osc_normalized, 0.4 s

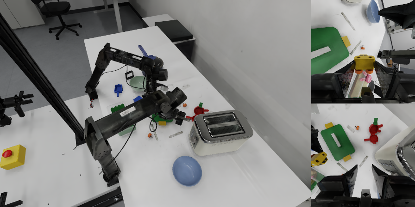R 372 -216 159, 41 15 -90, 61 -78 15, 38. L 300 -70 118, -32 -70 -63, -54 -42 73, 54. Camera 123 -568 798, 24 58 -78, 92 -39 0

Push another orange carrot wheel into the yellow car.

[0.206, 0.141, -0.101, 0.006, -0.030, 0.285, 0.12, -0.012, 0.218, -0.223, 0.038, 0.014, -0.139, 0.69]
